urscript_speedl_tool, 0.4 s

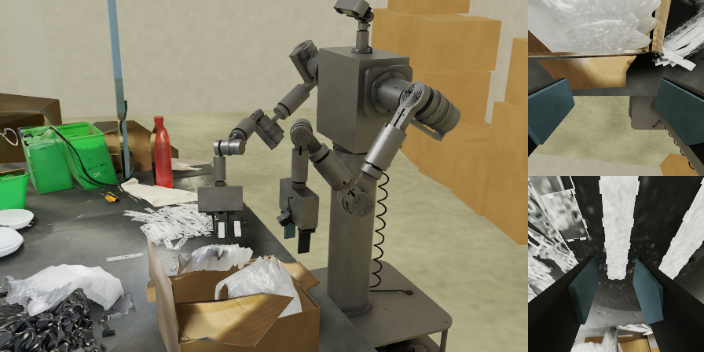R -147 856 1812, 2 97 -26, 100 0 7, 35. L 85 682 1375, -2 100 -2, -34 1 94, 82. Camera 876, 0 34 94, 100 0 0

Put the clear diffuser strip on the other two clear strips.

speedl(in_tool([0.003, 0.002, 0.010, 0.01, 0.01, 0.02]), a=5) # right
rq_move(255) # right
speedl(in_tool([0.000, 0.000, 0.000, 0.00, 0.00, 0.00]), a=5) # left
rq_move(0) # left
